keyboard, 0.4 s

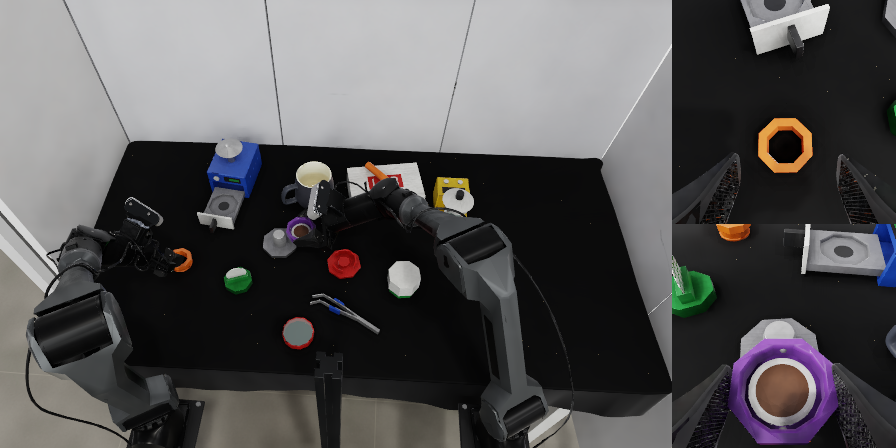R -73 899 628, -82 57 7, 9 -1 100, 60. L -348 883 558, 30 82 49, 85 0 -52, 62. Camera 961, 0 81 58, 100 0 0

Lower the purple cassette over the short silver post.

R> a20 w2 x10
